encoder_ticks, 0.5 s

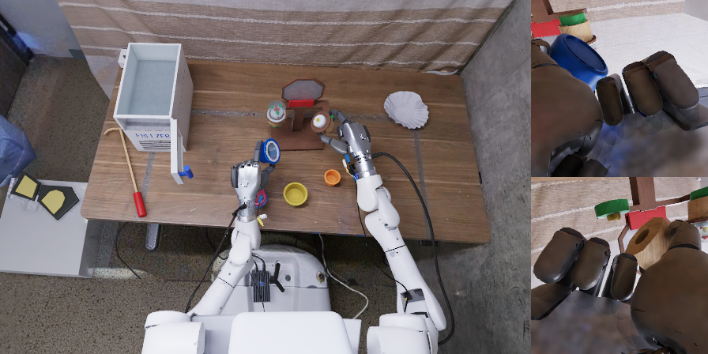R joints -54 -34 -15 -104 -25 1 -8, 638 -147 226, 56 66 -50, -83 42 -38, 53, tips -54 -134 234, -56 -199 235, -22 -142 136, 2 -144 130, 17 -149 127. L joints 67 10 29 -99 72 19 48, 546 48 200, 89 -25 -39, 46 52 72, 64, tips -79 133 216, -81 211 217, -40 149 120, -16 154 117, 1 158 112. Camera 50 49 1221, 38 0 -93, 2 -100 1
1431,1663,1879,862,1765,2059,1955,53,-54,-134,234,-56,-199,235,-22,-142,136,2,-144,130,17,-149,127,2806,2157,2378,916,2868,2269,2597,64,-79,133,216,-81,211,217,-40,149,120,-16,154,117,1,158,112

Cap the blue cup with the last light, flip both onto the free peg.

1443,1578,1840,724,1592,1940,2078,36,-54,-134,234,-55,-198,235,-22,-142,136,2,-144,130,17,-149,127,2815,2138,2362,916,2889,2255,2594,47,-79,133,216,-82,212,216,-40,149,120,-16,154,117,1,158,112
